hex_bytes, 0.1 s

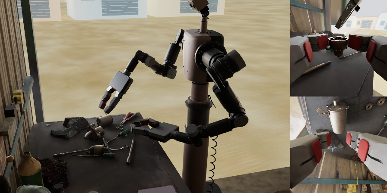R -263 745 1797, -53 79 -29, 56 8 -82, 53. L -56 768 1631, -78 6 63, 63 0 78, 26. Base. Camera 856, 0 34 94, 100 0 0

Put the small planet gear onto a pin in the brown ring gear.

8478E17D878185578E81A800800800800800800FAD800800800
